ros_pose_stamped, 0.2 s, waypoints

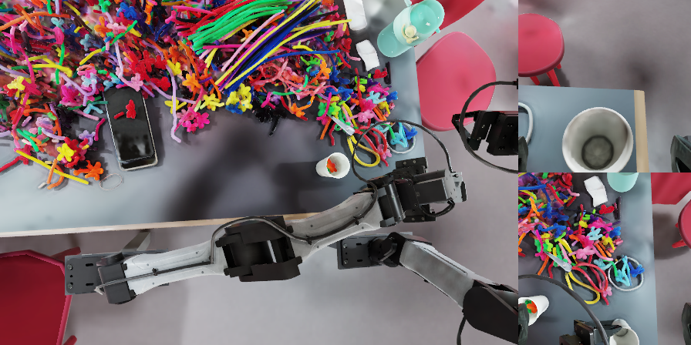R 269 -349 325, 49 1 -87, 2 -100 -1, 98. L 152 -369 129, 6 -81 -58, -100 -8 1, 91. Camera 148 189 854, 7 -23 -97, -4 -97 23
right_pose: {position: {x: 0.2690, y: -0.3491, z: 0.3249}, orientation: {x: -0.967, y: -0.007, z: -0.255, w: 0.005}}
right_gripper: {position: 0.0981}
left_pose: {position: {x: 0.1516, y: -0.3693, z: 0.1291}, orientation: {x: 0.655, y: -0.601, z: 0.332, w: 0.314}}
left_gripper: {position: 0.0906}

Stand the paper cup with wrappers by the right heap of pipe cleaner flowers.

right_pose: {position: {x: 0.2691, y: -0.3491, z: 0.3250}, orientation: {x: -0.967, y: -0.007, z: -0.255, w: 0.005}}
right_gripper: {position: 0.0982}
left_pose: {position: {x: 0.1524, y: -0.3682, z: 0.1271}, orientation: {x: 0.656, y: -0.601, z: 0.332, w: 0.312}}
left_gripper: {position: 0.0918}
